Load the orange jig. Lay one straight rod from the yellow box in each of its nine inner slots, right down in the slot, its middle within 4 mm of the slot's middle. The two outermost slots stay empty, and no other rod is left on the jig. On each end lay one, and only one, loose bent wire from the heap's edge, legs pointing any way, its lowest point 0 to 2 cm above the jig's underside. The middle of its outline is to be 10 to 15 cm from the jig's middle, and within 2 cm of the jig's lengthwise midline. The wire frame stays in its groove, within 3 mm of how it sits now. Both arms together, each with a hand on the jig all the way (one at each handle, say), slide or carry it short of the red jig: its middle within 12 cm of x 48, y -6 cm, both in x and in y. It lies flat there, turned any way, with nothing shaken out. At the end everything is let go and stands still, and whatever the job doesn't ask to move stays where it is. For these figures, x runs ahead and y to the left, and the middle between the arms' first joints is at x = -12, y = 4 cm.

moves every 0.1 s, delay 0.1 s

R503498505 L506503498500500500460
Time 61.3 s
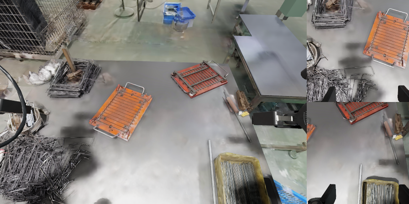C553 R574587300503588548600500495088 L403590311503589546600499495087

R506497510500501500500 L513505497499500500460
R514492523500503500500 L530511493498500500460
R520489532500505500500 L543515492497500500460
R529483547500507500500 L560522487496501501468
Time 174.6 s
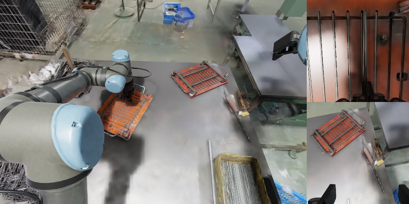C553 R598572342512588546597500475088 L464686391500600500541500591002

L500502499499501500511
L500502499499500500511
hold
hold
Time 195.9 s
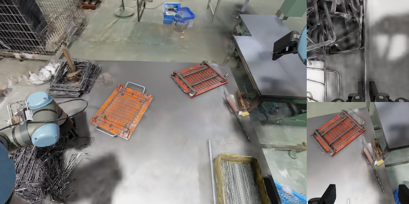C553 R598572342512588546597500475088 L398690333500600500497500600012

L500500500500500500487
L500500500500500500488
hold
hold
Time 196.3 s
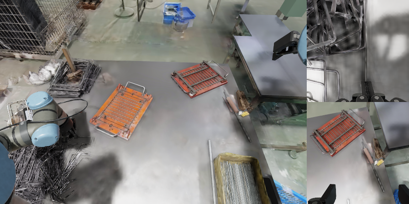C553 R598572342512588546597500475088 L398690333500600500497500600003

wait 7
L500498500
L500497500
L500494501
L500492502
L500487504
L500485506
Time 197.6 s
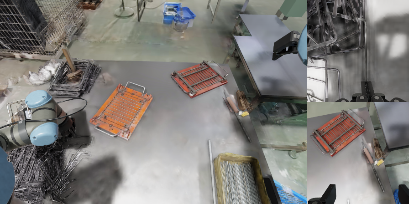C553 R598572342512588546597500475088 L398688334500600500497500600003

L500483506
L500483505
L500488503
L500494502
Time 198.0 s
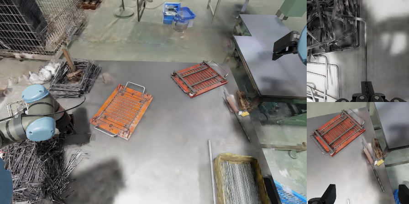C553 R598572342512588546597500475088 L397682336500600500497500600003

hold
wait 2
L501493500
L501486500
L509472503501502500497
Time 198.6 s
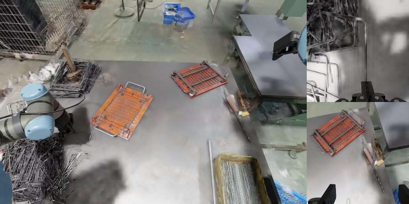C553 R598572342512588546597500475088 L398679336500600500497500600003

L517464506502504500497
L539467514504511499497
L555477519506516498497
L572491524507521498497
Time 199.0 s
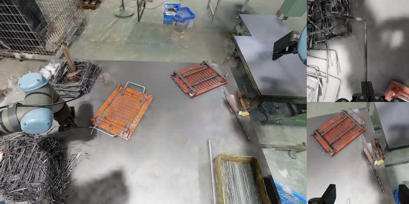C553 R598572342512588546597500475088 L409669340501600504509496600003

L576496525508521498497
L575504525508521498497
L570508523507520498497
L549518516505514499497
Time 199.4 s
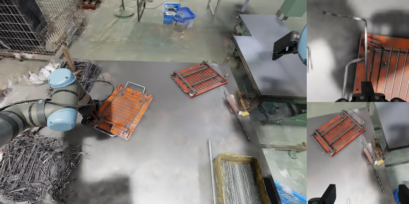C553 R598572342512588546597500475088 L432668349505599513531487594003

L532524510503509499497
L512524503501503500497
L506520500
L500511499
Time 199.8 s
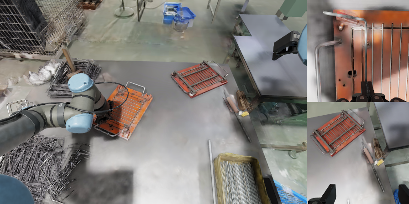C553 R598572342512588546597500475088 L443675353507598516541483590003

L500506499
L500502499
L500502499
L500502499
hold
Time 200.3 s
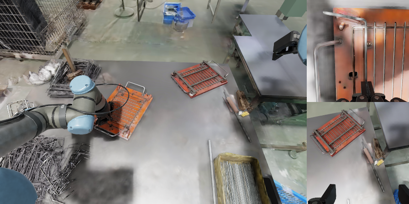C553 R598572342512588546597500475088 L443677353507599516541483590003

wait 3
L500507500
L501513500
L501520500
L501521500
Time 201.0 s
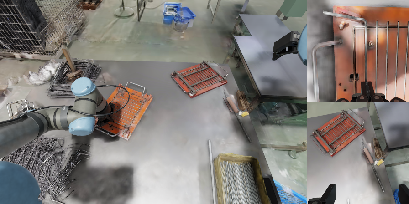C553 R598572342512588546597500475088 L444681352507599515541483590003

L500517500
L500511500
L500505500
L500503500
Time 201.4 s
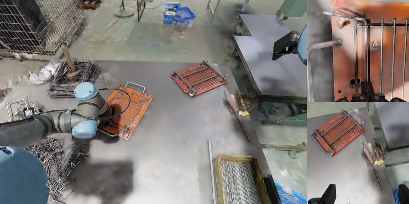C553 R598572342512588546597500475088 L444686352507599515541483590003

L500502500
hold
hold
hold
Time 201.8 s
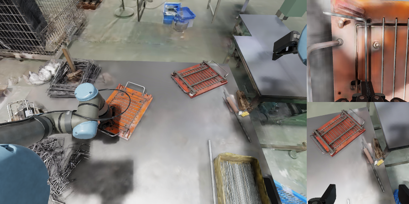C553 R598572342512588546597500475088 L444686352507599515541483590003

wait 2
L500500500501500499514
L500500500501500499508
L500500500500500499508
hold
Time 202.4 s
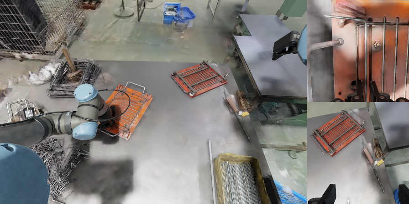C553 R598572342512588546597500475088 L444687352508598516541482590011

hold
hold
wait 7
L500495499498500501500
L500490499496500502500
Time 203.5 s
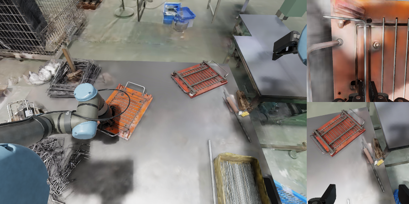C553 R598572342512588546597500475088 L444686352508599515541483590010

L499478500492500505500
L500471500489500506500
L500472501490500506500
L500480501493500504500
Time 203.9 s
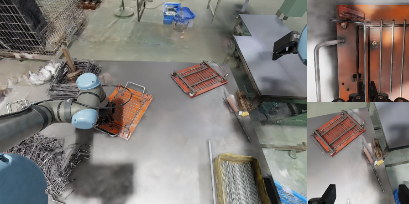C553 R598572342512588546597500475088 L443679352503600505541495591010

L500491501497500502500
L500495500
hold
hold
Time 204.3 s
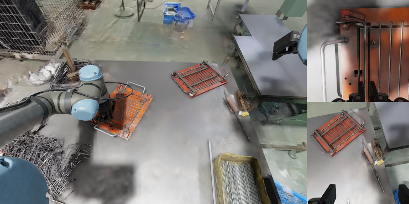C553 R598572342512588546597500475088 L443675352500600500541500591010

hold
hold
L500494499
L499488499500501500500
L493479487499510500500
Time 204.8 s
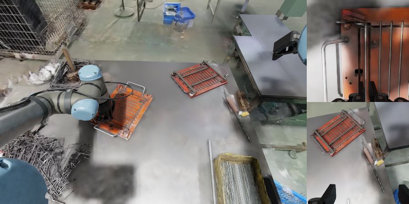C553 R598572342512588546597500475088 L443674351500600500541500591010

L487474475499518499500
L478476458498528499500
L474481450498532499500
L472486444498536499500
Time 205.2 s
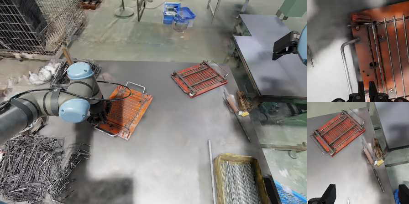C553 R598572342512588546597500475088 L437665339501600498567501575010

L472488444498537499500
L472489444498537499500
L472489445498537500500
L472488444498537500500
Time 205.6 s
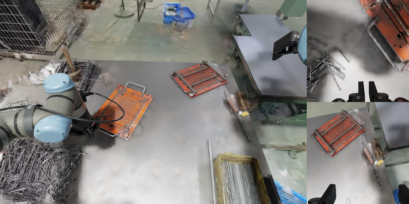C553 R598572342512588546597500475088 L428661318500600495593501537010

L472488443497537499500
L471489443497537499500
L471490444498537499500
L475491451498532500500
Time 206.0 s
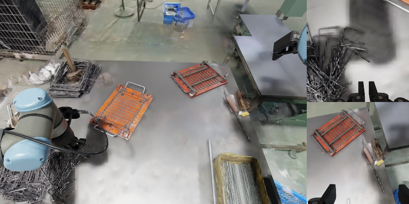C553 R598572342512588546597500475088 L419657300499600492600501496010

L479491458498528499500
L486494472499518500500
L490496481499513499500
L496499492500505500500
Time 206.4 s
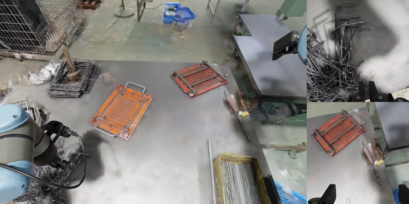C553 R598572342512588546597500475088 L412654287497600492594500465010

L498500497
hold
hold
hold
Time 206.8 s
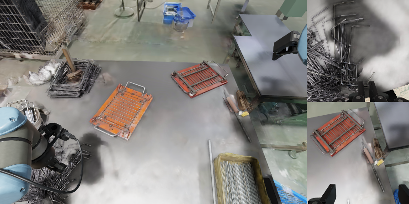C553 R598572342512588546597500475088 L412654285496600492592500462010

hold
L495506500
L491512501
L480526500
L472536500499499500500
L466543500
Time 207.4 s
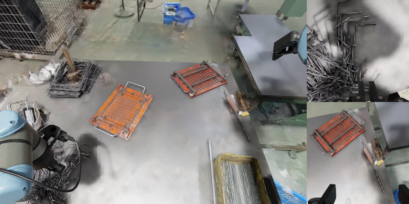C553 R598572342512588546597500475088 L406661285497600492592500462010

L467543501
L475533501
L482524500500499500500
L492510501
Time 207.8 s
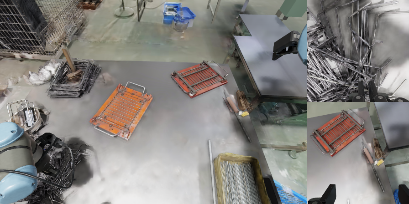C553 R598572342512588546597500475088 L396674286497600491593500463010

L496505500
hold
hold
L500506500
L500512499
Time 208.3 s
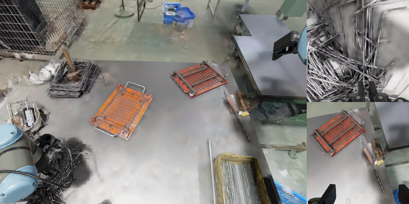C553 R598572342512588546597500475088 L395675286497600491593500463010

L500520499
L499521499
L499518499
L499513498
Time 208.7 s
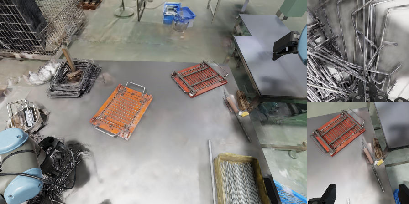C553 R598572342512588546597500475088 L395683285497600491593500463010

L500510498
L500511498
L500509499
L499507499
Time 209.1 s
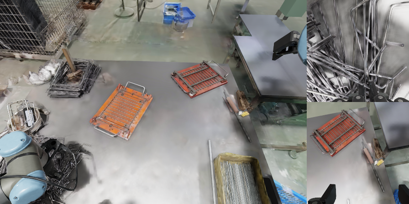C553 R598572342512588546597500475088 L395686285497600491593500463010

L499504500
L500503500
L500502500
L499503500
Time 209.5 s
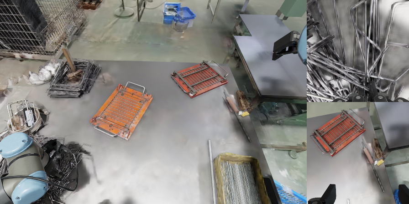C553 R598572342512588546597500475088 L395687285497600491593500463010

L499503500
L500502500
L500501499
hold
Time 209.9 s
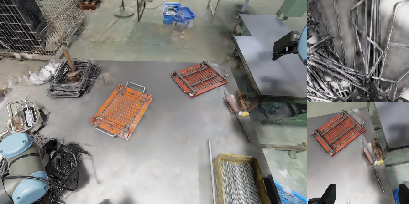C553 R598572342512588546597500475088 L395688285497600491593500463010

hold
hold
hold
L500500500500500500489
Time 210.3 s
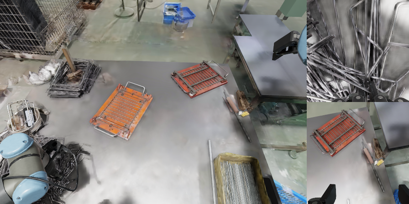C553 R598572342512588546597500475088 L395688285497600491593500463010

L500500500500500500489
L500500500500500500490
hold
hold
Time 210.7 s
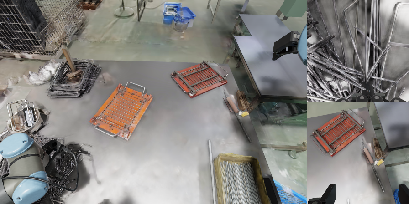C553 R598572342512588546597500475088 L395688285497600491593500463003

hold
hold
hold
hold
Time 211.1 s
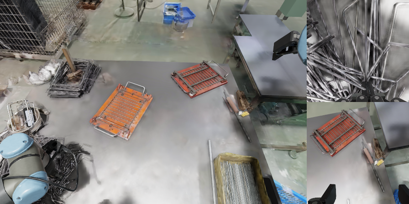C553 R598572342512588546597500475088 L395688285497600491593500463003

hold
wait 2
L500496500
L500492500
L502488500
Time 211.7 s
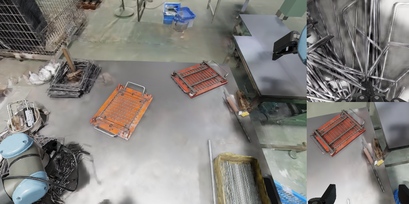C553 R598572342512588546597500475088 L395687284497600491593499463003

L503487500
L508486498
L510485496
L513484495
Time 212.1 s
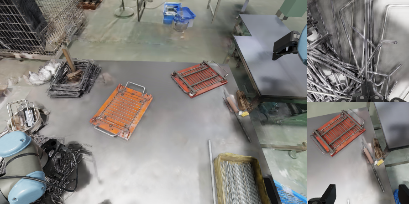C553 R598572342512588546597500475088 L397683284497600491593499463003

L513484496
L512479497
L510475498
L507475499
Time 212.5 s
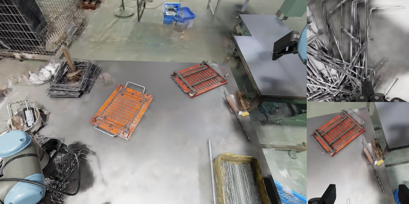C553 R598572342512588546597500475088 L401677282497599490593500463003

L506480499
L503489500
L501494501
hold
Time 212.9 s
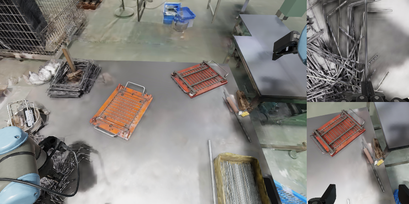C553 R598572342512588546597500475088 L403671281497600491593500463003

hold
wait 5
L502496503500499500497
L505492506500498500497
L515491521500492500497
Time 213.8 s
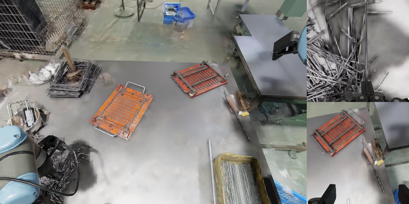C553 R598572342512588546597500475088 L404669282497600491593500464003

L523492533501487501497
L533496550501481501497
L538498558502478501497
L542501564502476500497
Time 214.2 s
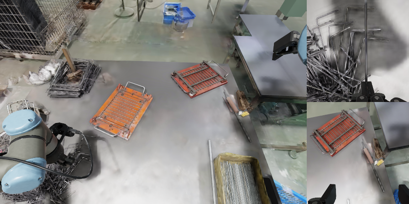C553 R598572342512588546597500475088 L413667298498600491599501484003

L544501564502476500497
L543500565501476501497
L544500566501476501497
L543500565502476501497
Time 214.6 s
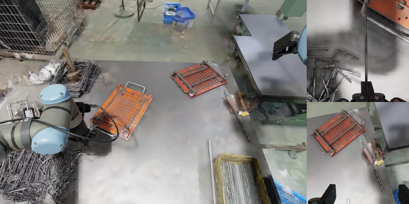C553 R598572342512588546597500475088 L427667319499600493599502511003

L543501563502476500497
L542501564502475500497
L542501564501475500497
L543501564501476501497
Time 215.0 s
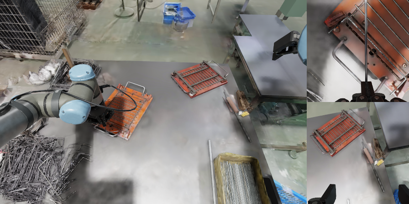C553 R598572342512588546597500475088 L442667343501600495591501541003

L544501564501476501497
L544501564501476501497
L543501564502475500497
L543501564502476501497
